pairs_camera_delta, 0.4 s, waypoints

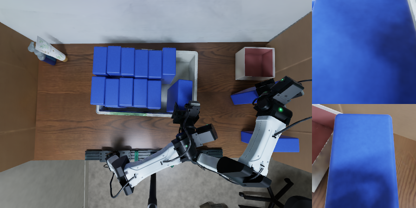R 552 -51 606, 70 -22 68, 36 93 -7, 92. L 130 4 609, -3 -78 62, 99 7 14, 67. Camera 867, 0 -6 -100

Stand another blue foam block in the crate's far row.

R: position x=+0 y=+0 z=+0 rotation rx=+0.1 ry=-0.1 rz=-0.1 grip=+1 | L: position x=-6 y=-8 z=+14 rotation rx=+2.5 ry=-3.5 rz=-2.1 grip=-12
